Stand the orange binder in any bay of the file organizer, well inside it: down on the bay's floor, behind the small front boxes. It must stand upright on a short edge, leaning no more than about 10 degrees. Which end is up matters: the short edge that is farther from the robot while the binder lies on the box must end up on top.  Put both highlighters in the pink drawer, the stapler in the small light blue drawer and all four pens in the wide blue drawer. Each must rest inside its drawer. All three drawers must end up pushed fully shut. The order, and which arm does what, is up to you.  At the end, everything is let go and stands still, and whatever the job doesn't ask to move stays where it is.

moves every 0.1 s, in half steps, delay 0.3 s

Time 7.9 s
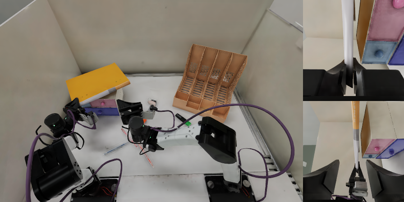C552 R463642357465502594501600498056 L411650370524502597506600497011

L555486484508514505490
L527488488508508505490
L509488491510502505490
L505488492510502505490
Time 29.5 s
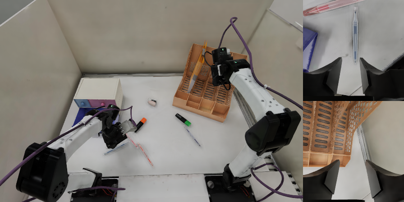C552 R594636389551562559585453476054 L453687327514599508546501411040

hold
hold
hold
L511516511506492498500
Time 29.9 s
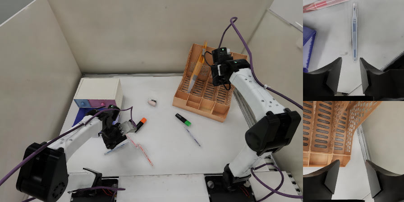C552 R594636389551562560585453476054 L452687326512599508545501411040

L519532521512486495500
L521550513510486495500
L518568501506488498500
L509562491500492498500
L503552492500496500500
L501538492498496500500
L499532488496496500500
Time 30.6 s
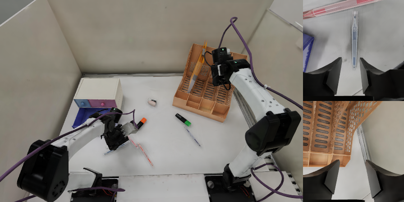C552 R594636389551562560585453476054 L454693327513599510548503412040

L499526488
L499520488
L499516490
L499514492
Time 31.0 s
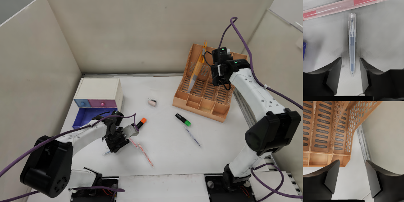C552 R594636389551562560585453476054 L454698326512599509548502412040

L499514490
L499514490
L499512490
L499510492
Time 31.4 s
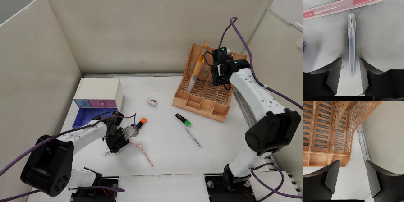C552 R594636389551562560585453476054 L454698326512599508548502412040

L499510492
L499510492498498500460
L499512492498498500460
L499510492500500500474
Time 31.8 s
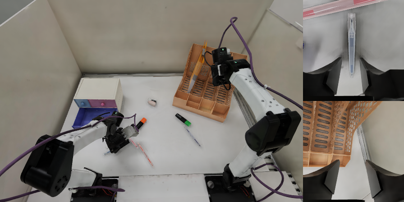C552 R594636389551562560585453476054 L454699326512599508549502413040

L500510494500500500491
L497510484494500500491
L492510474490502503491
L487486463484504505491
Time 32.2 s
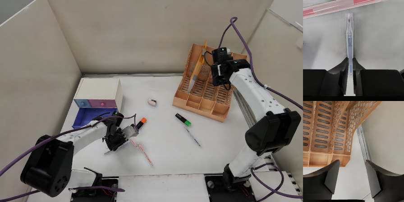C552 R594636389551562560585453476054 L454699325512599508550502413010

L483462449476508508491
L479418461476514506491
L481374483482522503491
L482348531494530498491
L478346558500534494491
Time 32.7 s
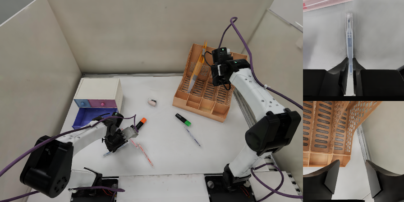C552 R594636389551562560585453476054 L453698322510599503549498413010

L470380556498532496491
L469414550496530496491
L466442536494538496491
L467448538496546496491
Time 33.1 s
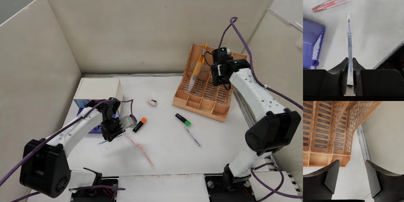C552 R594636389551562560585453476054 L451677331510599505539501408010

L444456568500562494491
L426464595504574494491
L402498617508570493491
L388526624512562495491
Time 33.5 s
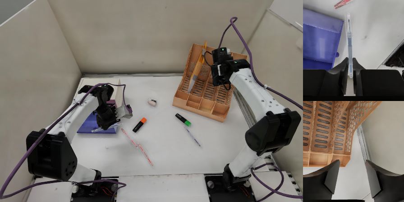C552 R594636389551562560585453476054 L446668340510599504525501403010

L412556596512542495491
L437570580516522495491
L473576552516510495491
L494582528512502493491
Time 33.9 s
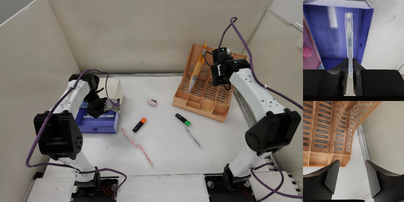C552 R594636389551562560585453476054 L429670357512599502502502400010

L501584512506500494491
L503580508504500494491
L502570502500500494491
L504560494497500492491
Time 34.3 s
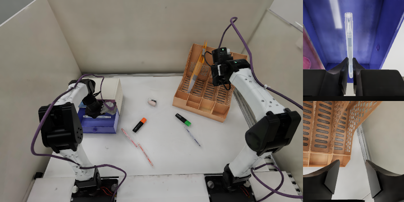C552 R594636389551562560585453476054 L424683362512599504496504400010

L503538490495500492491
L505518486495500492491
L503504492497500492491
L504500494497500492491
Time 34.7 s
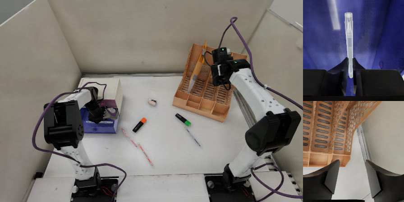C552 R594636389551562560585453476054 L424695361512599502496502400010

L504498494498500494491
L502498494498500494491
L502498494498500494491
L502498494498500494491
L502498494498500494491
L502498494
L504498494
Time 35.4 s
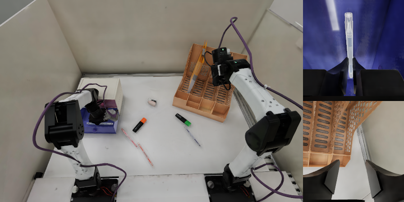C552 R594636389551562560585453476054 L424696360513599501497501400010

L504498496
L502498496
hold
hold
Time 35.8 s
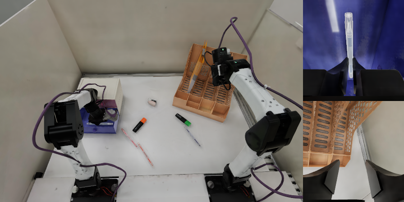C552 R594636389551562560585453476054 L424696360515599500497501400010

hold
L498498504
L498498504
L498498504
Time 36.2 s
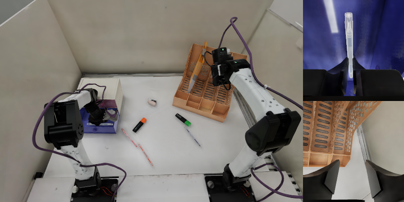C552 R594636389551562560585453476054 L425696359516599499496500400010

L498498504
L498498504
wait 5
L500500500500500500514
L500500500500500500512
L501498492496500500511
L503498484492500499500
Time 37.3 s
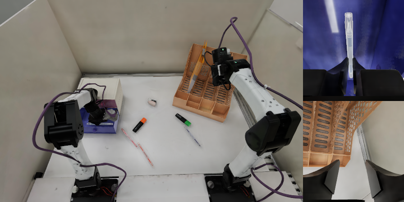C552 R594636389551562560585453476054 L425696359516599500496500400010

L506474468486500497500
L507450455482500497500
L507410461484500497500
L506378470490500499500
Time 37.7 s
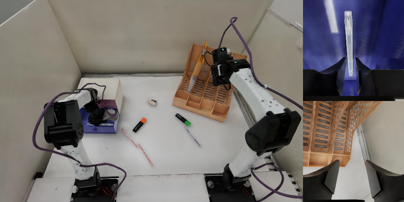C552 R594636389551562560585453476054 L425695359516599498496499400022

L533360478504508500500
L561358478516516501500
L607380459522530501500
L641400450524540498500
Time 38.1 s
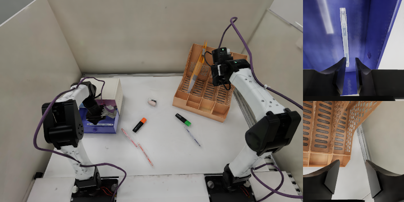C552 R594636389551562560585453476054 L425685358517598493496494400022

L650432438522544497500
L641462426514542497500
L612490430506532498500
L586502444504526498500
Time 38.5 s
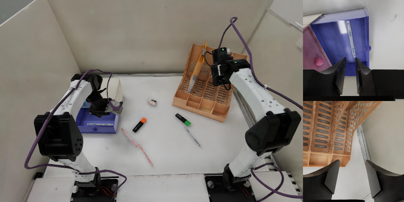C552 R594636389551562560585453476054 L440665355516599505479508403022

L573510453504520496500
L573512459506520496500
L601524451508530493500
L628538441508542493500
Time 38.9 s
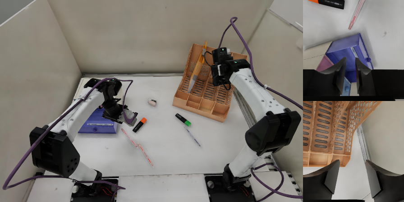C552 R594636389551562560585453476054 L458662345518598505458512410022

L639562426504548496500
L639578420502548498500
L619592416498542502500
L602604415492538507500
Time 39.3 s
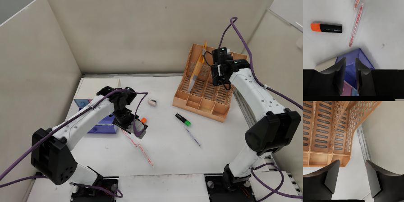C552 R594636389551562560585453476054 L470665337518598502444512418022

L571594427493530509500
L550578440493524511500
L525546462496512506500
L509526479
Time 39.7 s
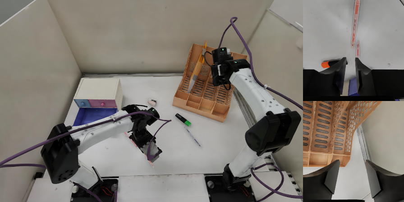C552 R594636389551562560585453476054 L490679320514599491420506440022

L499514490
L495512492
L497510492
L497510492
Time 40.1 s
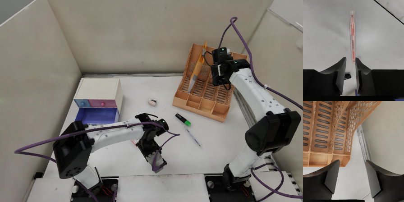C552 R594636389551562560585453476054 L495686314508599487415501447022

L497510492
L498510494
L498506494
hold
L502496500
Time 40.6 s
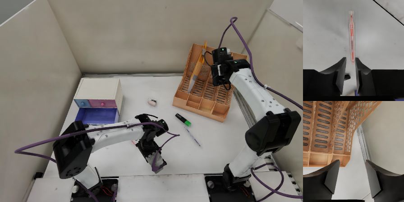C552 R594636389551562560585453476054 L494686314508599487415500447022

L502496500
L502496500
hold
hold
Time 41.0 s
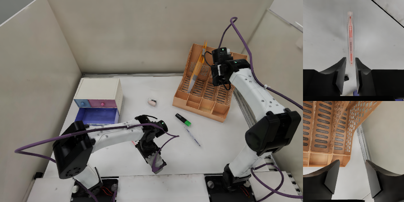C552 R594636389551562560585453476054 L494687314508599487416500445022

hold
hold
L514516501502500496515
L530532502505498492515
L528550496504498494511
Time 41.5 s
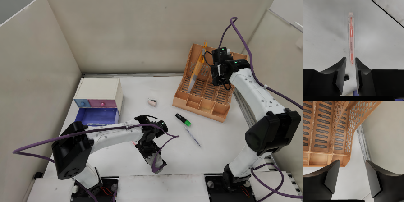C552 R594636389551562560585453476054 L494687314509599488416501446022

L524560492502500496500
L510558495498500502500
L502552496
L498540496496500506500
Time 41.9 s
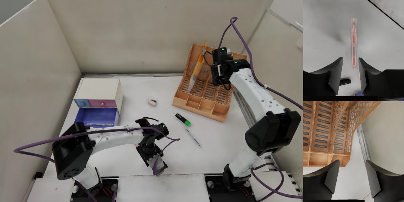C552 R594636389551562560585453476054 L496691313512599489416504446036

L494532494496500506500
L494524496496500506500
L494520496496500506500
L496514498
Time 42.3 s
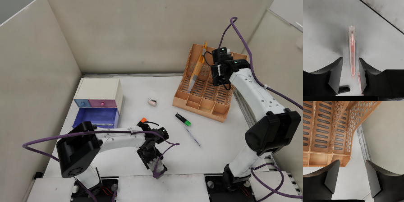C552 R594636389551562560585453476054 L496697311511599489416503446036

L498514498
L498514498
L498512498
L498510500
L500506500
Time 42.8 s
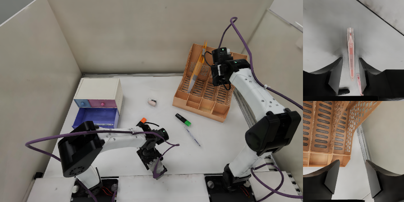C552 R594636389551562559585453476054 L496698311510599488415502447036

L500506500
L500506500498500502464
L500506500500500502464
L496506498498500502477
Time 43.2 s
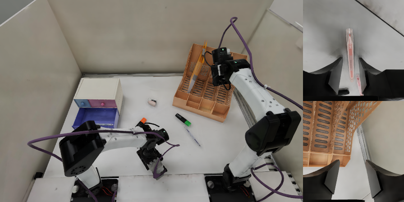C552 R594636389551562559585453476054 L496698311509599488416501447036

L500506500500500500491
L494506496496500504491
L485506491494500506491
L473480486493496513491
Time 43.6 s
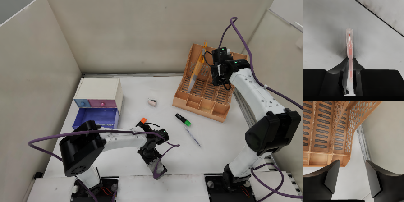C552 R594636389551562559585453476054 L495698311508599488416500446010

L463454480491492517491
L447420490493466519491
L442390506499440512491
L440390526504420504491
L432404539508408501491
L434432533506418504491
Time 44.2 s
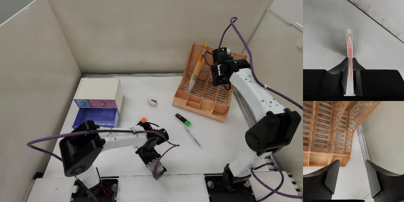C552 R594636389551562559585453476054 L492695309503599485419493441010

L443452524504434504491
L451458513504442504491
L455458511504442504491
L445454512504426506491
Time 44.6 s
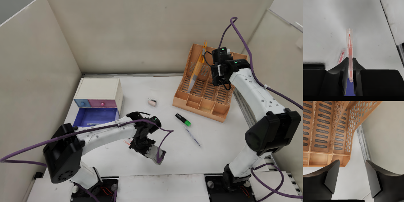C552 R594636389551562559585453476054 L485684315508599490448495415010

L437450510503412508491
L433446515504398506491
L433444515506392506491
L437446514506392504491
